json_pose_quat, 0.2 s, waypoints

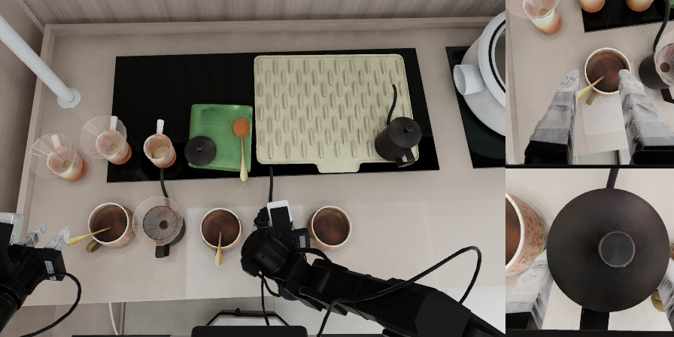R 272 -56 72, 62 12 -77, 19 -98 -1, 74. L 240 323 222, 74 -7 -67, -9 -100 0, 33. Camera 154 -1 853, 30 -1 -95, 0 -100 1
{"right": {"position": [0.272, -0.056, 0.072], "rotation": [0.035, -0.937, -0.088, -0.335], "gripper": 0.074}, "left": {"position": [0.240, 0.323, 0.222], "rotation": [0.019, 0.914, -0.042, 0.403], "gripper": 0.033}}

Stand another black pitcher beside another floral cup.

{"right": {"position": [0.271, -0.057, 0.060], "rotation": [0.025, -0.939, -0.087, -0.332], "gripper": 0.033}, "left": {"rotation": [0.018, 0.913, -0.040, 0.405], "gripper": 0.034}}
